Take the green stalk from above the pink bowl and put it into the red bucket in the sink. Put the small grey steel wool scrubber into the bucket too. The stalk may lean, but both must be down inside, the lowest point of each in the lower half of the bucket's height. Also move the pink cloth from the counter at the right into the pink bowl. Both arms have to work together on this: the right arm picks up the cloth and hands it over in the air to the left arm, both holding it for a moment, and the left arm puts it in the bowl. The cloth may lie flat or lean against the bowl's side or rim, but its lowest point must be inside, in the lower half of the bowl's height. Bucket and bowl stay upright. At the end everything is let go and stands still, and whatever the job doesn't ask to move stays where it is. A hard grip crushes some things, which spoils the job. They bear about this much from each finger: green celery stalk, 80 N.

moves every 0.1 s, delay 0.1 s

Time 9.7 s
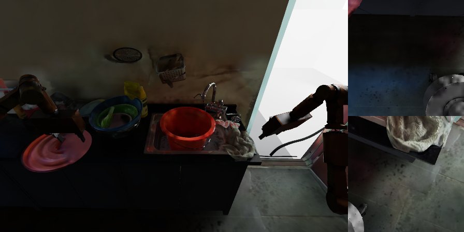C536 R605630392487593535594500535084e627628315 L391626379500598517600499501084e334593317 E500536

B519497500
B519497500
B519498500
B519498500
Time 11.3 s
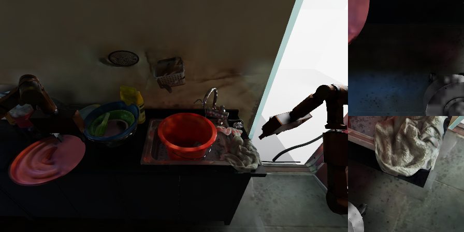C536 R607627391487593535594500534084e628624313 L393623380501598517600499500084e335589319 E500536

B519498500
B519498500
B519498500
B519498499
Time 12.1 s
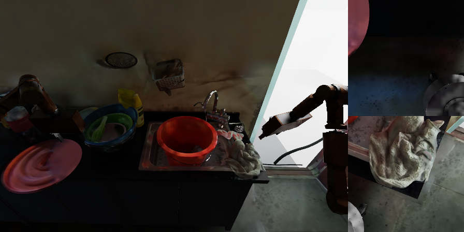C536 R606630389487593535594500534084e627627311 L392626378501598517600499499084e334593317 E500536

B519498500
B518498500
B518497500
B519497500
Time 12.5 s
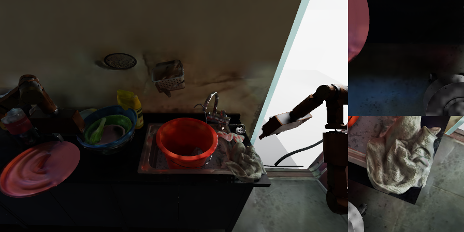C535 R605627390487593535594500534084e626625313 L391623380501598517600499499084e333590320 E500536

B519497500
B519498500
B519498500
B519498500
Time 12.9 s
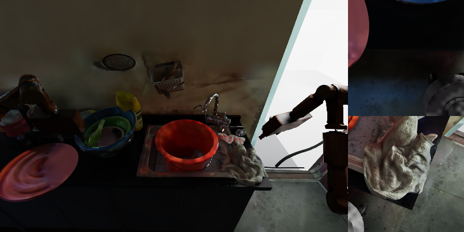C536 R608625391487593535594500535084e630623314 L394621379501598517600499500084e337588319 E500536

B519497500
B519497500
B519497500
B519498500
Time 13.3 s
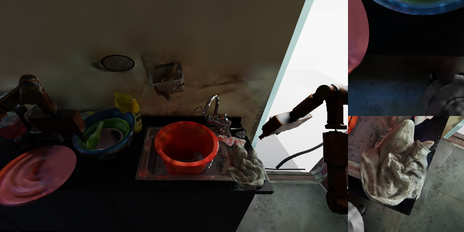C536 R608623393486593534593500536084e632620316 L394619376500598517600499502084e338585314 E500536

B519498500
B519498500
B519498500
B519497500
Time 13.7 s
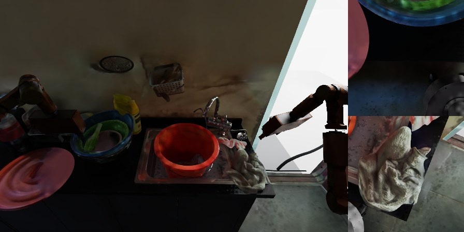C536 R607627392487593535594500534084e628624314 L393623381501598517600499499084e335590321 E500536

B519497500
B519497500
B519497500
B519498500
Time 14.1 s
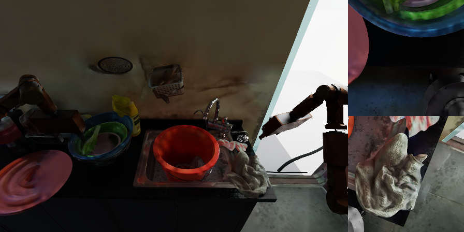C535 R606626392487593535594500535084e628623315 L392622380501598517600499500084e335588319 E500536

B519498500
B519498500
B519498500
B519497500
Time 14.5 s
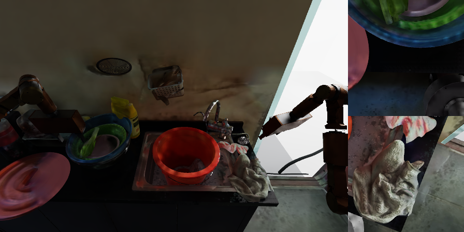C536 R606629394487593535594500535084e628626317 L392625382501598517600499500084e335592321 E500536

B519497500
B519497500
B519498500
B519498500
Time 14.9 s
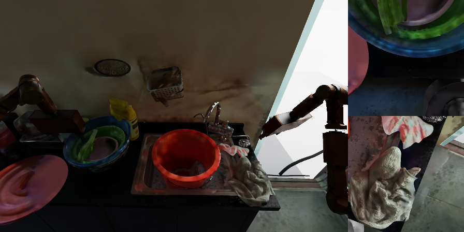C535 R605628389488593535595500532084e625625311 L391624383501598517600499497084e332591324 E500536

B519498500
B519497500
B519497500
B519497500
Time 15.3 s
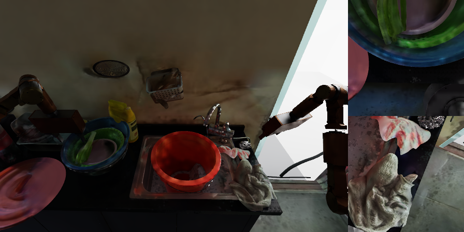C536 R608628387487593535594500534084e629625309 L394623375501598517600499500084e336590314 E500536

B519498500
B519498500
B519498500
B519498500
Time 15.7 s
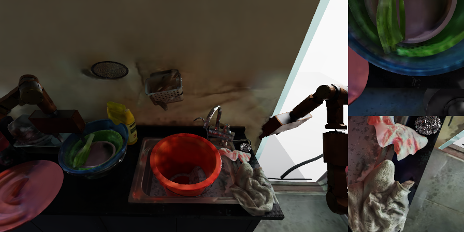C535 R611626390487593535594500535084e633623313 L397622376500598517600499501084e340589315 E500536

B519497500
B519497500
B519497500
B519497500
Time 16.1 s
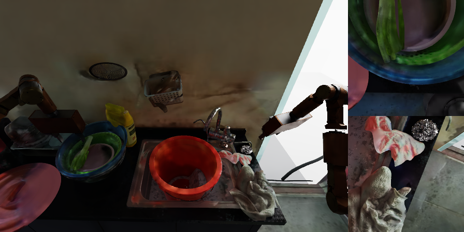C536 R604632388487593535594500535084e625629311 L389627376501598517600499500084e332594315 E500536

B519498500
B519498500
B519498500
B519498500
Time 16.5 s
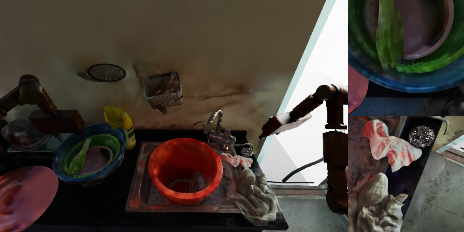C535 R603631390487593535594500534084e624629313 L389627379501598517600499499084e331594319 E500536

B519497500
B519497500
B519497500
B519498500
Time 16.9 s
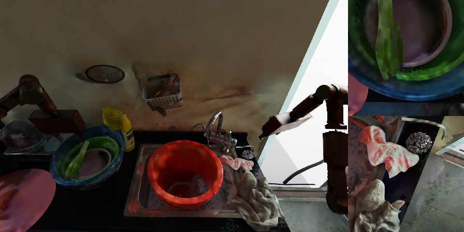C536 R607628390487593535594500534084e629626312 L393624378501598517600499500084e336591317 E500536

B519498500
B519498500
B519497500
B519497500
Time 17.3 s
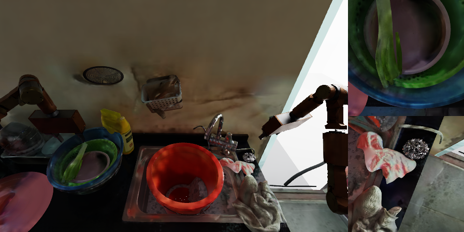C535 R607624391487593535594500534084e629622313 L393620380501598517600499499084e336587319 E500536

B519497500
B519498500
B514498500
B509499500
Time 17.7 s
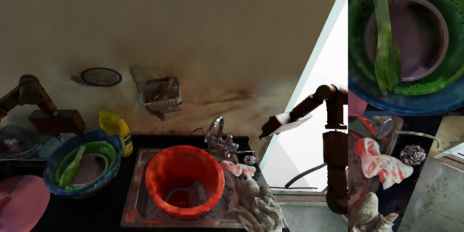C536 R604627386487593535594500534084e626625308 L390623375501598517600499499084e332590314 E500536

hold
hold
hold
hold
R501515503498505501500 L496509502498500500464
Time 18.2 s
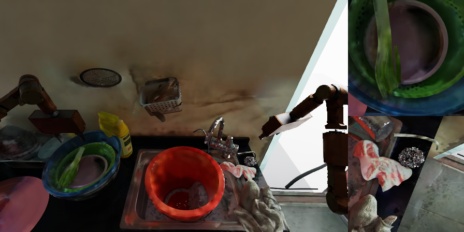C536 R603630394487593535594500534084e624628315 L389626382501598517600499500084e332593321 E500536

R501530506497510502500 L492518505495500500464
R502549507495516504500 L486530509490499500483
R502561509494520505500 L482538512487499500500
R502566509493520505500 L483539512488498500500
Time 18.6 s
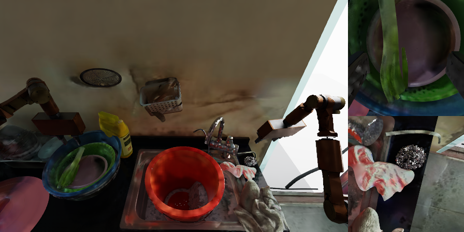C536 R604648397490594532599507512084e620633311 L383637386500600505600500500049e333594322 E500536

R501564509493520505500 L484538511488498500500
R501548507495516504500 L488528508491499500500
R500534504497511503500 L493518505494500500500
R500516502499505501500 L497509503
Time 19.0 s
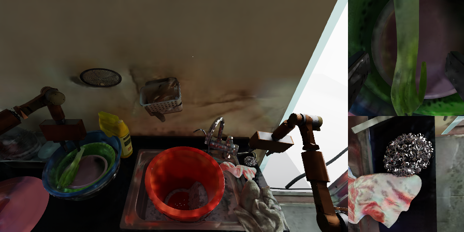C536 R605668400491596527599512489084e615637306 L378649389500600492600500502048e337596324 E500536

R500505500 L500503501
hold
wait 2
R498514503505500500500 L502512499500501500500
R496529506509500500500 L504524498500503500500
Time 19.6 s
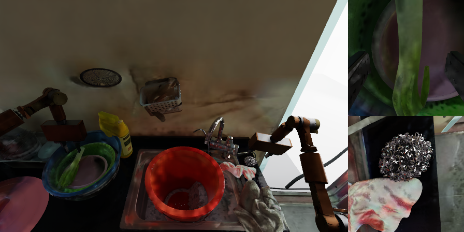C536 R605671402492595529598513487084e614638304 L377651389500600490600500502048e338596324 E500536

R495537506505500500500 L503530496
R496537509 L501532496
R497527508 L500524496
R498517506 L500516497
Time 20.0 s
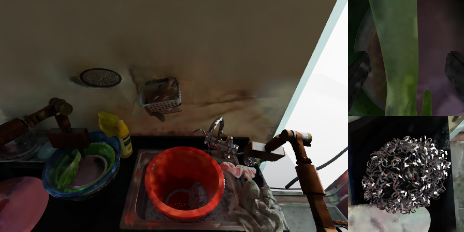C536 R603687404492594534598514487084e612642299 L379663388500600490600500499048e339600322 E500536

R499508503 L500508499
R500502501 L500502500
hold
hold
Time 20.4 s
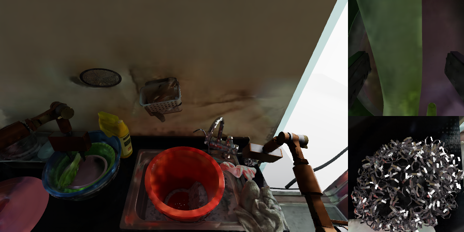C536 R603688406491593535598514487084e612642299 L379665388500600490600500499048e339602321 E500536

hold
R501500500500500500492 L500501500500500500492
R500500500500500500492 L500500500500500500492
R500500500500500500485 L500500500500500500485
R500500499500500500485 L500500500500500500485
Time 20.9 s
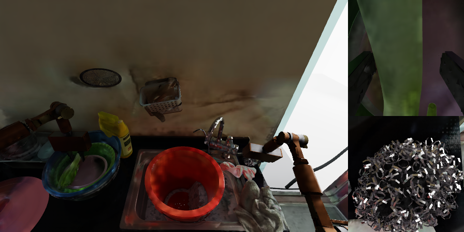C536 R603688406491593535598514487069e612642299 L379665388500600490600500499033e339602321 E500536

R500500500500500500485 L500500500500500500485
R500501500500500500485 L500501500500500500485
R500500500500500500485 L500500500500500500485
R500500499500500500485 L500500500500500500492
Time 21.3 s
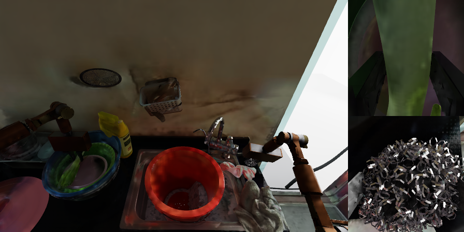C536 R603688406491593535598514487056e612642299 L379665388500600490600500499026e339602321 E500536

R500500500500500500492 L500500500500500500492
R501501500500500500492 L500500500500500500492
R500500500500500500492
hold
